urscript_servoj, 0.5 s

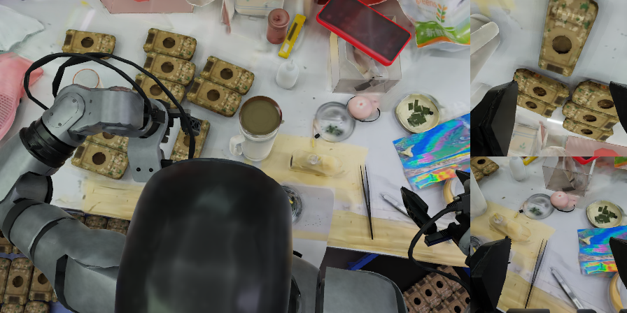R joints 21 -38 -71 -48 28 72 74, 168 -277 175, 75 34 -56, 39 -92 -3, 80. L joints -47 66 -27 -21 18 -44 -84, 238 116 100, 20 -24 -95, 0 97 -25, 73. Camera 34 -6 743, 25 3 -97, 10 -99 0
servoj([0.3589, -0.6590, -1.2413, -0.8316, 0.4879, 1.2644, 1.2831]) # right
rq_move(0) # right
servoj([-0.8152, 1.1489, -0.4754, -0.3739, 0.3109, -0.7746, -1.4583]) # left
rq_move(23) # left

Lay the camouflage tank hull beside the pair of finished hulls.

servoj([-1.1288, 0.9551, -0.9111, -0.1788, 0.3245, -0.8410, -1.6036]) # left
rq_move(26) # left
